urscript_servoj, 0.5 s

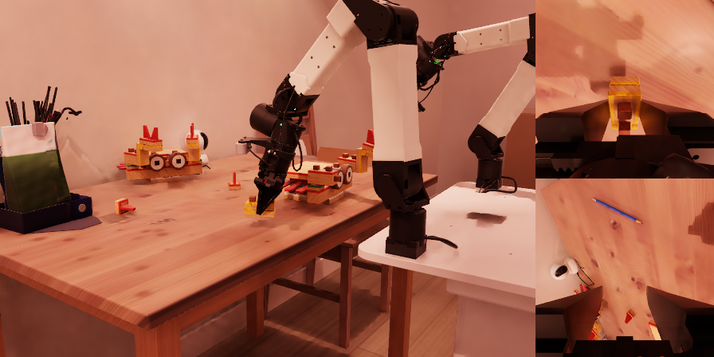R joints -10 59 51 -38 -12 -82, 307 -324 217, 70 9 -71, -71 26 -66, 46. L joints -11 95 52 -31 -12 -39, 328 275 43, 28 16 -95, -49 87 0, 31. Camera -296 1139 334, 56 -80 -21, -82 -58 0
servoj([-0.1704, 1.0290, 0.8963, -0.6632, -0.2091, -1.4388]) # right
rq_move(123) # right
servoj([-0.1881, 1.6625, 0.9069, -0.5384, -0.2081, -0.6821]) # left
rq_move(164) # left

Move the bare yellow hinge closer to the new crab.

rq_move(122) # right
servoj([-0.2089, 1.6387, 0.8536, -0.5083, -0.2212, -0.7077]) # left
rq_move(202) # left
